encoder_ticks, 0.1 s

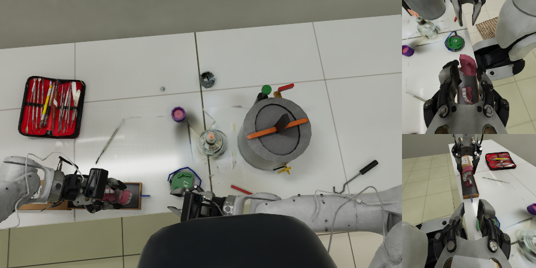R joints -31 -41 -14 -124 -45 11 1, 242 77 125, 25 93 -28, 97 -26 0, 30. L joints -31 -26 69 -102 65 -38 44, 268 214 126, -19 -82 -54, -98 21 3, 37. Camera 188 6 993, 26 -3 -97, -10 -100 0
1695,1586,1891,636,1539,2172,2059,30,1693,1747,2832,892,2783,1612,2547,37

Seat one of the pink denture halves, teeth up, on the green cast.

1646,1581,1882,682,1503,2164,1919,22,1787,1709,2795,937,2790,1664,2669,26
